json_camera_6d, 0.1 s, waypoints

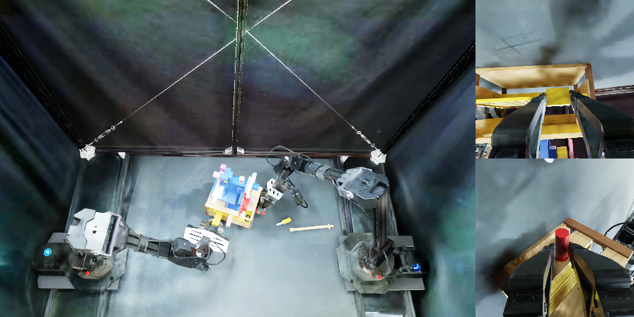R 81 190 1241, -45 83 32, -18 27 -95, 13. L -79 231 1199, 19 -27 94, -95 -29 11, 24. Camera 1231, 3 -45 -89
{"right": {"position": [0.081, 0.190, 1.241], "rotation": [0.875, 0.483, -0.029, -0.181, 0.271, -0.946], "gripper": 0.013}, "left": {"position": [-0.079, 0.231, 1.199], "rotation": [-0.241, 0.917, 0.317, -0.951, -0.289, 0.113], "gripper": 0.024}}

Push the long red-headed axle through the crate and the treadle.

{"right": {"position": [0.081, 0.190, 1.241], "rotation": [0.875, 0.483, -0.029, -0.180, 0.270, -0.946], "gripper": 0.000}, "left": {"position": [-0.079, 0.230, 1.199], "rotation": [-0.239, 0.917, 0.319, -0.953, -0.285, 0.106], "gripper": 0.013}}
